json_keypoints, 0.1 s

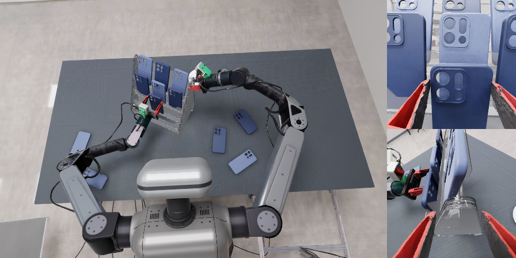R 585 -73 288, 24 80 -55, 83 -46 -31, 51. L 561 121 199, 87 -48 5, -48 -87 1, 71. Camera 79 -44 1141, 32 -2 -95, -8 -100 -1
{"right": {"points": [556.1, -169.8, 354.1, 555.3, -57.3, 299.4, 614.3, -89.7, 277.5]}, "left": {"points": [456.0, 179.4, 193.0, 538.8, 81.6, 199.7, 582.9, 161.1, 199.2]}}

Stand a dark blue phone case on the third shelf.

{"right": {"points": [556.1, -169.9, 353.9, 560.9, -60.5, 297.0, 608.9, -86.9, 279.4]}, "left": {"points": [455.0, 177.8, 192.3, 540.6, 84.7, 198.6, 579.6, 155.6, 197.9]}}
